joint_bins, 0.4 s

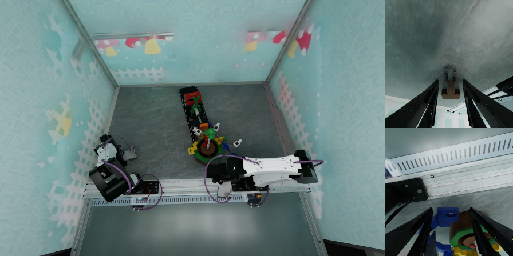R joints 86 64 46 -70 2 -86, 19 -138 92, 4 4 -100, 15 99 5, 65. L joints 35 72 35 -52 -10 93, 126 428 17, -9 15 -98, -85 -52 0, 42. Camera -148 6 953, 48 0 -88, -2 -100 -1

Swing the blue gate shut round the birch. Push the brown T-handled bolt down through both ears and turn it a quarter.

128 129 129 128 128 128 177 128 128 128 128 128 128 114
